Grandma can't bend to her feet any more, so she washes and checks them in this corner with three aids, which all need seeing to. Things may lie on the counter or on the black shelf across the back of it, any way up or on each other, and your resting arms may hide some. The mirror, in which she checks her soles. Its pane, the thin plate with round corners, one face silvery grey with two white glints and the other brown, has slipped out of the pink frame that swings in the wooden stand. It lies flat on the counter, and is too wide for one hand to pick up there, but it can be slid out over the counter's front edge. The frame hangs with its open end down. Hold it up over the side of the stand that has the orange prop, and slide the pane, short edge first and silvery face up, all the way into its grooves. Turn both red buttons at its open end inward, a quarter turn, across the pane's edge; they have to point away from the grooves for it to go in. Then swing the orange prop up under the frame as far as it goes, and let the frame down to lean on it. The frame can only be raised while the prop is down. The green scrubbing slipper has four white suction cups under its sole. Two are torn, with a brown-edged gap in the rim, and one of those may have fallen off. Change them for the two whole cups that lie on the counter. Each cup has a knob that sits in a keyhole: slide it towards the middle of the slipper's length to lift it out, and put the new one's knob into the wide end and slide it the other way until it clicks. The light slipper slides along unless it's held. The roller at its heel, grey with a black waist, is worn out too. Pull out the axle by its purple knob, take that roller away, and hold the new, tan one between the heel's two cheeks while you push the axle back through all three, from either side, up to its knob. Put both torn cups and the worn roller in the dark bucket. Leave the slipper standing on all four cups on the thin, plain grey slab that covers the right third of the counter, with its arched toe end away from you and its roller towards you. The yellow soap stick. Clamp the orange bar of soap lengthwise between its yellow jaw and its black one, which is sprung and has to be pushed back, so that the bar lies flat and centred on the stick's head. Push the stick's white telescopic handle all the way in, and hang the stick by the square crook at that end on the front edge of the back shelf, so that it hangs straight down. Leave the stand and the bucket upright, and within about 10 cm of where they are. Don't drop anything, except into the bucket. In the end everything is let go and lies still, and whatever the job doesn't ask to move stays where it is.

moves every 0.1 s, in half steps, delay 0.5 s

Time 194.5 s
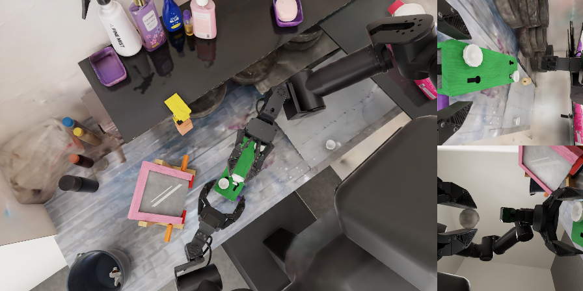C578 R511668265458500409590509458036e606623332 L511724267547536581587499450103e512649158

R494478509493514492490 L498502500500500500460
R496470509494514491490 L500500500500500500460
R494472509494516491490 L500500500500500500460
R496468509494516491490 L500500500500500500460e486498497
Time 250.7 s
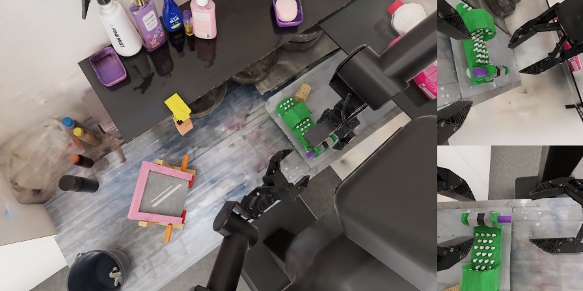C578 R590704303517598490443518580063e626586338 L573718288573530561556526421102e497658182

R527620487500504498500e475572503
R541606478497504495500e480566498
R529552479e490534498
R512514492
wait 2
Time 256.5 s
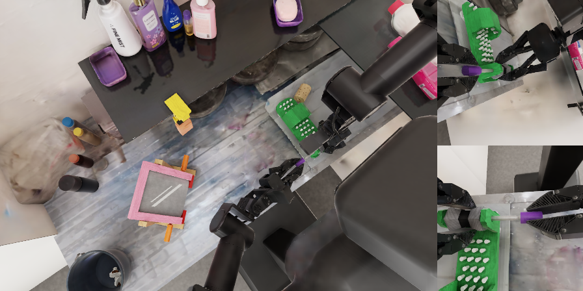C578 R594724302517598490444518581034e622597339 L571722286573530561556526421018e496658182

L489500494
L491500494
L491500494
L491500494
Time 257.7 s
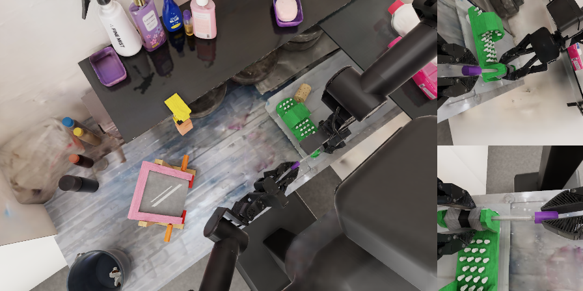C578 R594724302517598490445518581034e622597339 L567722283573530561556526421018e493656180

L495500497
L495500497
L493500496
L495500497
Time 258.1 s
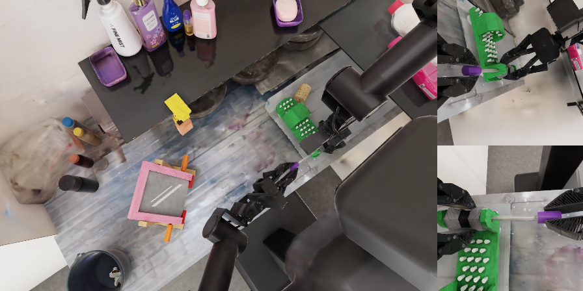C578 R594724302517598490445518581034e622597339 L566722282573530561556526421018e493656179

L496500497
hold
hold
hold
hold
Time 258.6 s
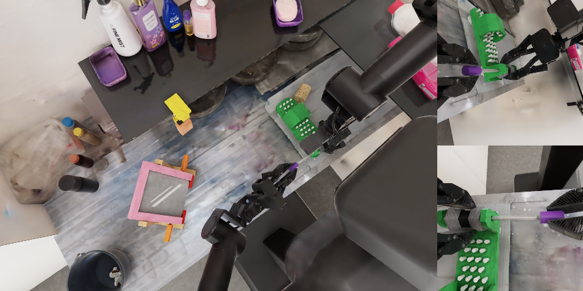C578 R594724302517598490445518581034e622597339 L565722282573530561556526421018e492656179

hold
L496500497
L495500497
L495500497
hold
R498494500
R498490500
R496480499
R496472499
R494478501
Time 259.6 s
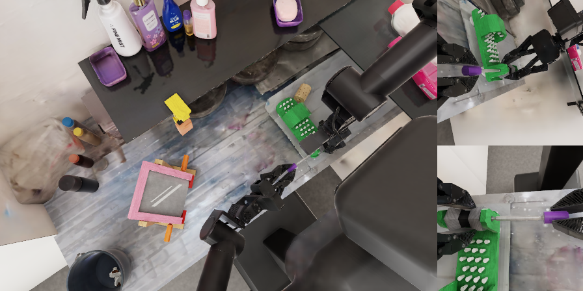C578 R594724302517598490445518581034e622597339 L564722281573530561556526421018e491656178

R494478501
R496472501
R496478501
R496478501
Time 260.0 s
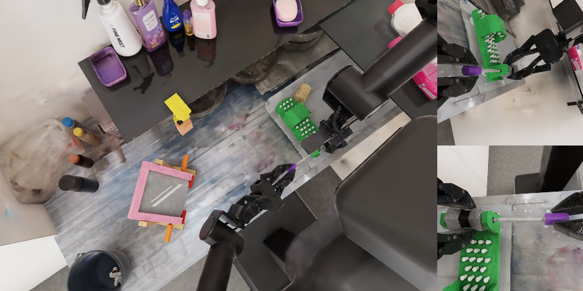C578 R595721301517598490445518581034e623596339 L564722281573530561556526421018e491656178

R498474500
R498470500
R496470501
R498468500
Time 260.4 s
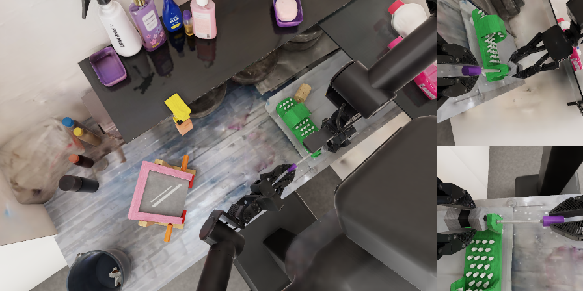C578 R594717302517598490445518581034e625593338 L564722281573530561556526421018e491656178

R496474501
R489476504500496500490
R485474503500492500490
R477472503502490502490
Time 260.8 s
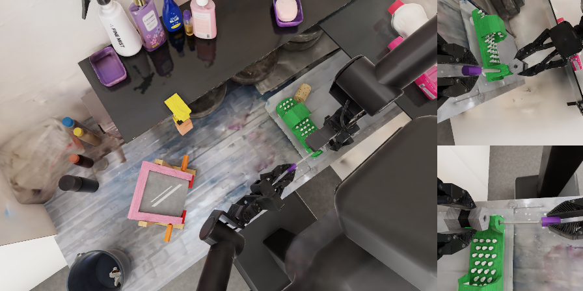C578 R594712302517598490445518581034e627590338 L564722281573530561556526421018e491656178

R477474503502490500490
R479474504502490500490
R479474504502490500490
R481476502502492500490
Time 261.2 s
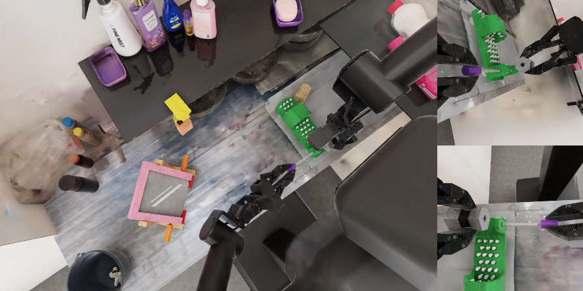C578 R594707302518598490444519581034e628587338 L564722281573530561556526421018e491656178

R483484503502494502490
R485486501500494502490e477474503
R487484501500494500490e473470504
R486482507502494500490
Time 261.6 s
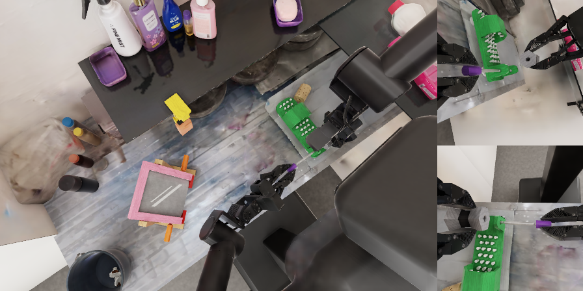C578 R591702302519598492439518577034e624584339 L564722281573530561556526421018e491656178

R487486505502494500490
R487486501
R490488500500496500490
R490488500500496500490
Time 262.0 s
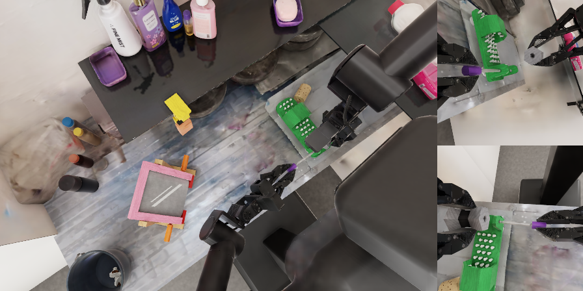C578 R588698302519598493436518574034e621581340 L564722281573530561556526421018e491656178

R491490502502496500490e482480500
R491490502502496500490e482478500
R491492502
R492492500500496500490
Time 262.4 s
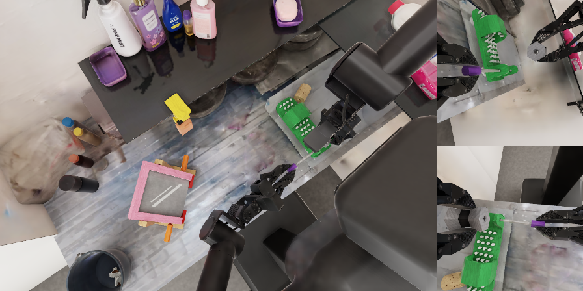C578 R587695303520598494434518573034e617578340 L564722281573530561556526421018e491656178

R492492500
R492494500
R492494498500498502490
R494494499
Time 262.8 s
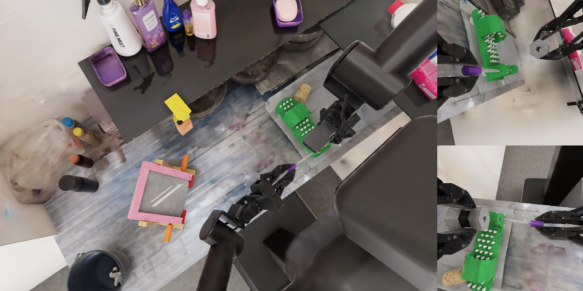C578 R586694303520598496432517571034e615575340 L564722281573530561556526421018e491656178

R494494499500496502490
R492494498e488484500
R494496499e486484499
R495496503
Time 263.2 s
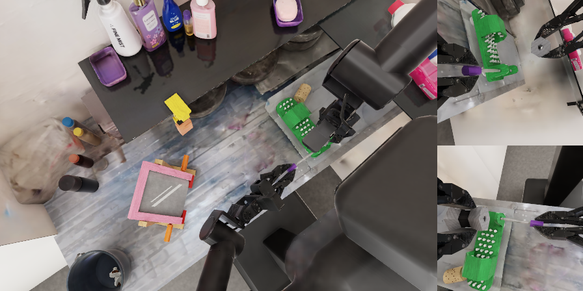C578 R585693303521598496431517571034e614574340 L564722281573530561556526421018e491656178

R496496501500498500490
R494494499
R494494499
R492494498500498500490
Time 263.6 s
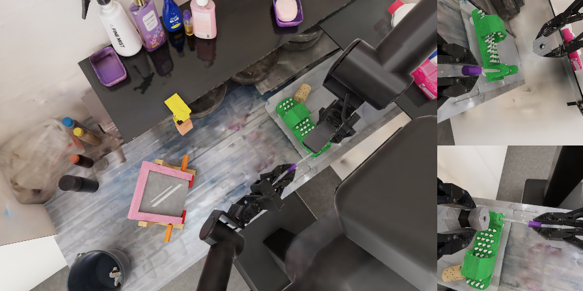C578 R584691303520598496430517569034e613572340 L564722281573530561556526421018e491656178

R494496499
R496498501
hold
hold
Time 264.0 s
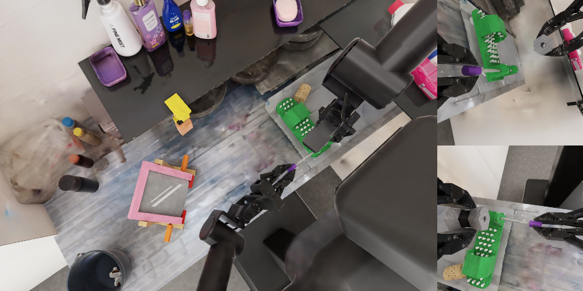C578 R584691304521598496430518569034e612571340 L564722281573530561556526421018e491656178

hold
hold
R489508504e491506502
R466530515500496502490e474524507
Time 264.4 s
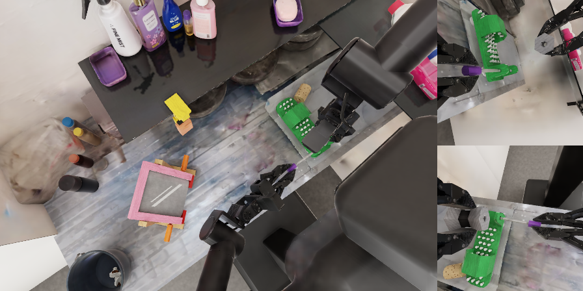C578 R583690303521598496429518568034e611571340 L564722281573530561556526421018e491656178

R437560528500492502490e451550510
R418586530498492500490e432578510
R406606521498490502490e423602504
R403618504496490501490e426616493
R413620484494490499490e432622482
R427610470492492500490e444614474
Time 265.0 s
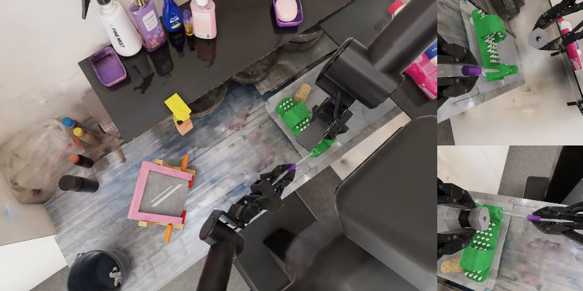C578 R578694307520598498428516567034e608574340 L564722281573530561556526421018e491656178

R447588462492494500490e461592471
R471556473e476560479
R488526481e488528489
R496506491
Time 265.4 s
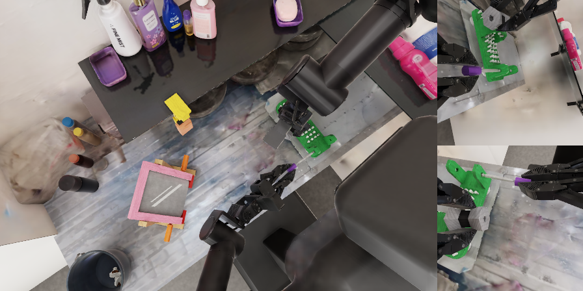C578 R559714313519598499423515561034e594592341 L564722281573530561556526421018e491656178

R497500495
hold
hold
hold
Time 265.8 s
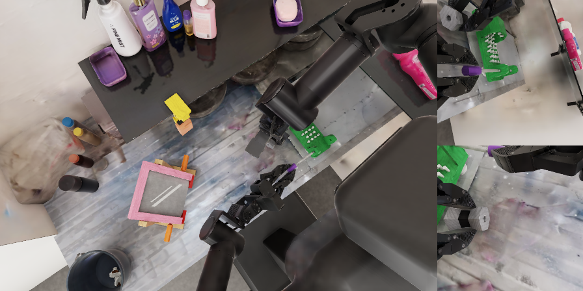C578 R550729309519598497420517558034e587607337 L564722281573530561556526421018e491656178

hold
R498512498
R498524498
R502532500
R504522501
R504516501
R502514500
R504510501500498498522
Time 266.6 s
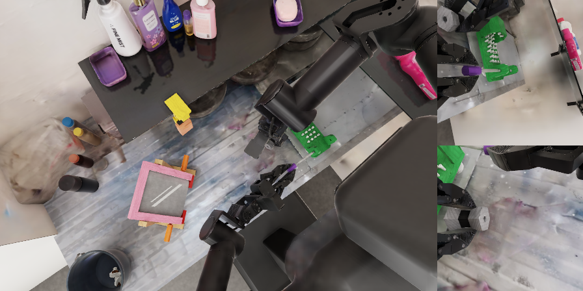C578 R549731308519598496420517558034e587609336 L564722281573530561556526421018e491656178

R504504501500498498522
R502502500500500500520
R502502502500500500509
hold
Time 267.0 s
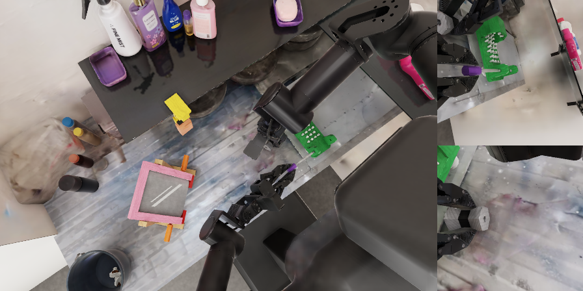C578 R549735308519598496420517558034e586611335 L564722281573530561556526421018e491656178

hold
hold
hold
R497480504
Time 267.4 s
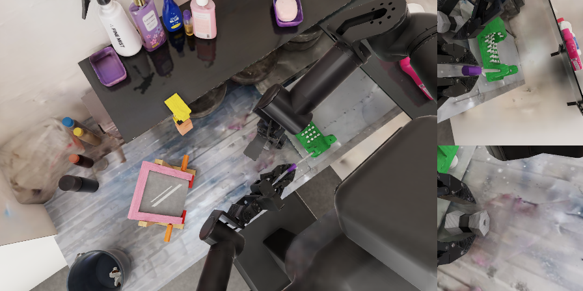C578 R549736307519598496420518557053e585612335 L564722281573530561556526421018e491656178

R491458502
R487442505
R485436505
R491426506502500500507
R493416505502500502507
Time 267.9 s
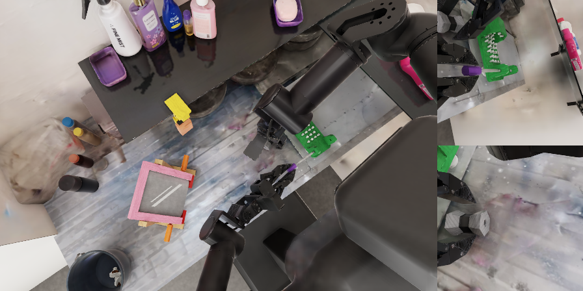C578 R549735308519598496420518557055e585611335 L564722281573530561556526421018e491656178

R493416533505500505517
R493420562509500508514
R495422581511500508510
R498422577509498508500
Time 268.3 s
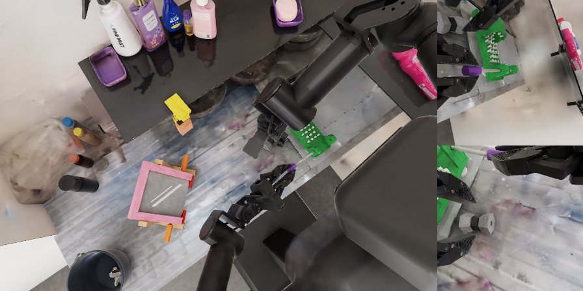C578 R548724308520598496420519557055e586605337 L564722281573530561556526421018e491656178

R498422579511498508500
R498422579511500508500
R498422577511500508500
R498420577510500510500
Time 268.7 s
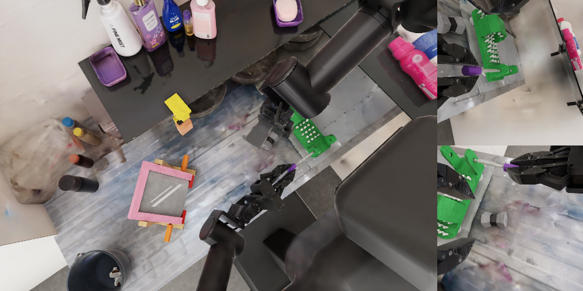C578 R547709315517599499420514558070e592593340 L564722281573530561556526421018e491656178

R500450547505500505500
R500482518
hold
hold
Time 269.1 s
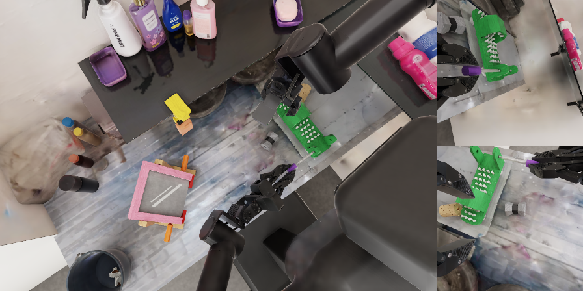C578 R547694329512599505418507557072e601580341 L564722281573530561556526421018e491656178

hold
hold
R505516513502500502500e510508500
R523558546503500507500e528528502
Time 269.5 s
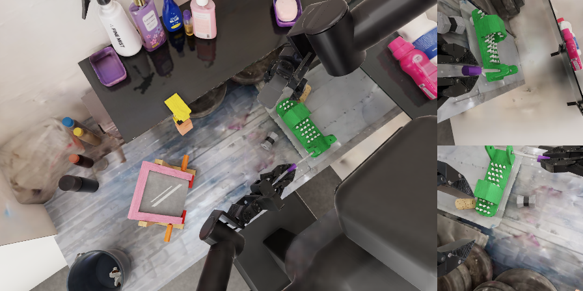C578 R547686337509599508418503557072e607574341 L564722281573530561556526421018e491656178

R564612577503500507500e551554502
R619652588504498501500e566568497
R663664569501496494500e571570492
R677644535498494489500e564558487
R635596510498494489500e543538489
R564542497497498493500e520516494
R515508497
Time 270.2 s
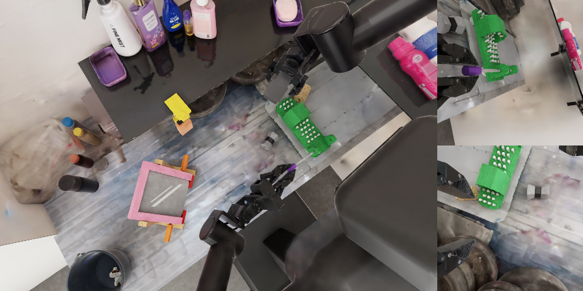C578 R553700349503599512416496555072e613579341 L564722281573530561556526421018e491656178

hold
hold
hold
hold
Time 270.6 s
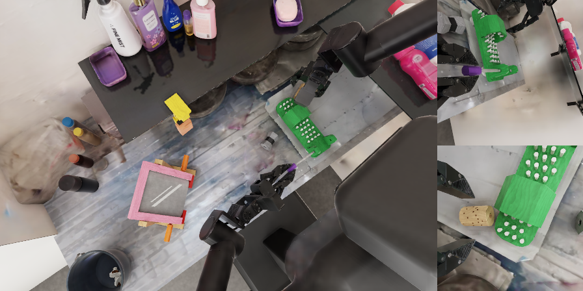C578 R581724356507599512414500551072e624589339 L564722281573530561556526421018e491656178

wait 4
R501524506e489514502
R503566513e469542504
R509580508e463552502
R511550498e480532500
R505518495
hold
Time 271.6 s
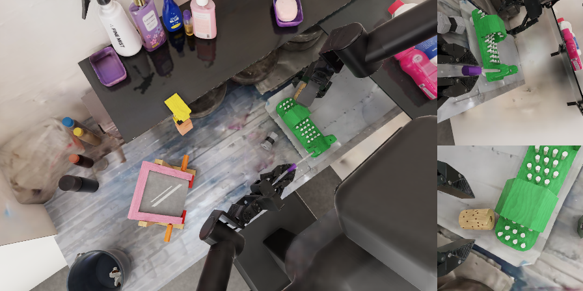C578 R581724356507599512414500551072e624590339 L564722281573530561556526421018e491656178

hold
hold
hold
hold
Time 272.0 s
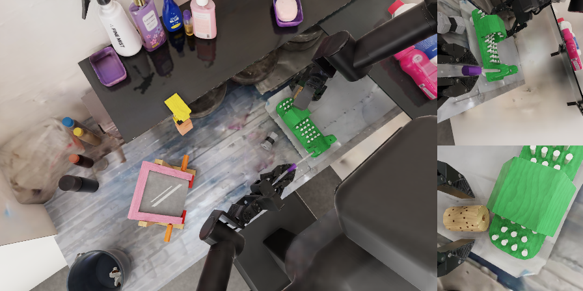C578 R581735358507599512414500551072e619597339 L564722281573530561556526421018e491656178

R500500500500500500460
R500500500500500500460
R500500500500500500460
R500500500500500500460
R500500500500500500460
R500500500500500500460
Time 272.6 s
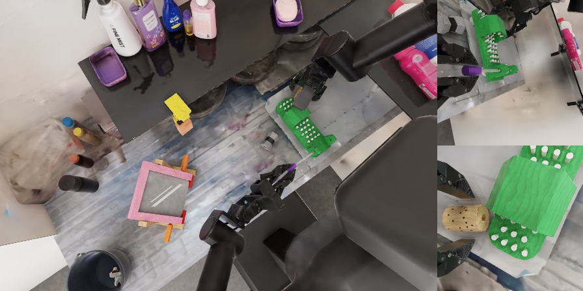C578 R581735358507599512414500551069e619597339 L564722281573530561556526421018e491656178

R500500500500500500460
R500488500
R500478500
R502454502
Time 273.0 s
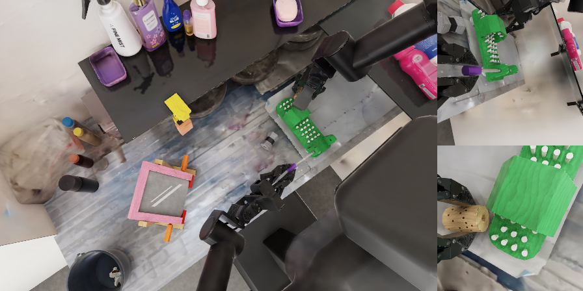C578 R581735358507599512414500551044e619597339 L564722281573530561556526421018e491656178

R504434503
R505414487493510492490
R507402467483522484490
R502396460479526481490
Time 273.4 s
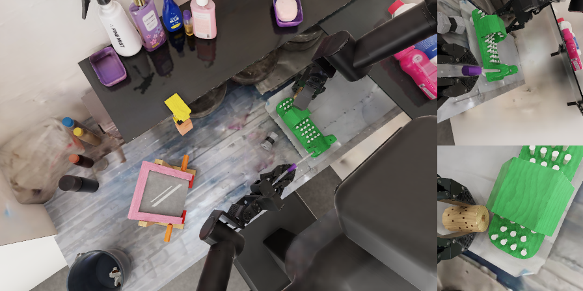C578 R581734357507599511414500551044e620596339 L564722281573530561556526421018e491656178

R499394465481526482490
R500394463481524482490
R500396461481524482490
R495438483491514492490
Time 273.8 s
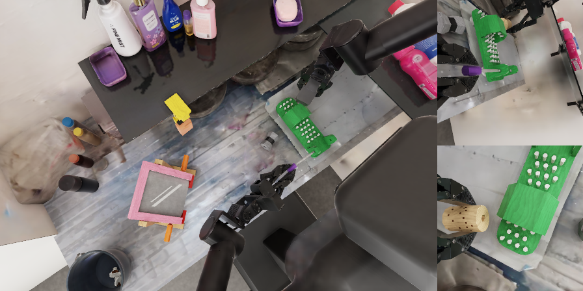C578 R584721354513599506417508555044e625588339 L564722281573530561556526421018e491656178

R493478503
hold
hold
hold
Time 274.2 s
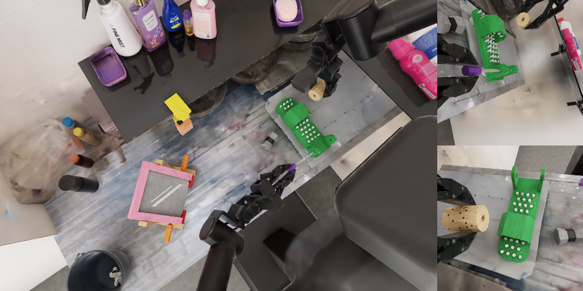C578 R586700344528595486432530567044e626580338 L564722281573530561556526421018e491656178

hold
R504510482496502497490e493508503
R507536438491508492490e480526510
R514562382483512484490e462552515
